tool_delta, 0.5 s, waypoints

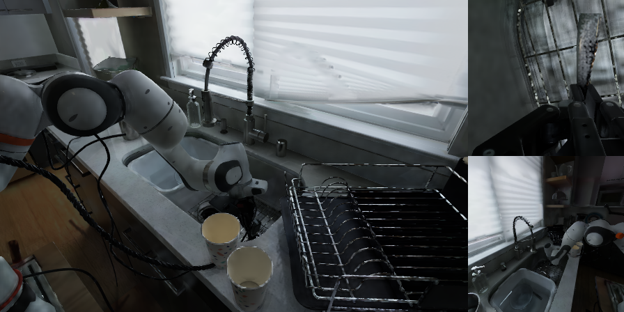R 46 697 569, 20 93 -30, -49 36 80, 9. Camera 537, -1 53 85, 100 3 0

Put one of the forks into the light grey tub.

R564589303484488505492
